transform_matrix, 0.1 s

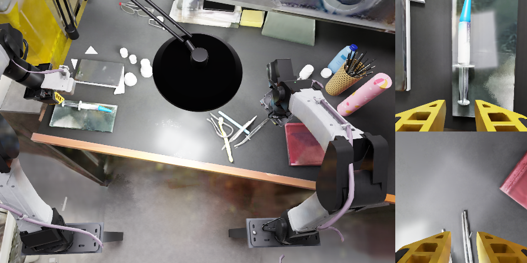R 356 -308 74, 23 -21 -95, -82 -57 -7, 21. L 405 341 94, 2 -37 -93, -99 10 -7, 24. Camera 1 -1 873, 34 -7 -94, -3 -100 7
right matrix: 0.533 -0.816 0.226 0.356 -0.792 -0.574 -0.208 -0.308 0.299 -0.068 -0.952 0.074; gripper: 0.021
left matrix: -0.122 -0.992 0.024 0.405 -0.923 0.104 -0.370 0.341 0.364 -0.067 -0.929 0.094; gripper: 0.024

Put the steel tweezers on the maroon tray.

right matrix: 0.608 -0.781 0.144 0.339 -0.778 -0.622 -0.087 -0.284 0.158 -0.059 -0.986 0.052
left matrix: -0.122 -0.992 0.024 0.405 -0.923 0.104 -0.369 0.341 0.364 -0.067 -0.929 0.094; gripper: 0.023
